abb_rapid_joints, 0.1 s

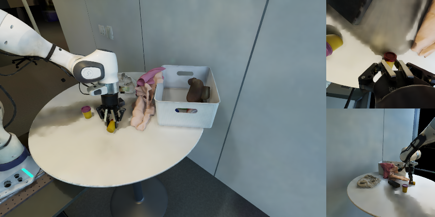R joints -20 -6 -7 -136 -16 122 131, 379 -247 25, -22 -14 -97, 52 -86 1, 38. Camera 65 -838 612, 60 51 -62, 65 -76 0
MoveAbsJ [-20.3,-6.1,-6.7,-135.9,-16.3,121.6,131.5], vmax, fine, tool0;
g_MoveTo 38.2;

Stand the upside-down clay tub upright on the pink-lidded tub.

MoveAbsJ [-20.7,-6.7,-6.3,-136.8,-16.4,121.7,132.0], vmax, fine, tool0;
g_MoveTo 0.0;
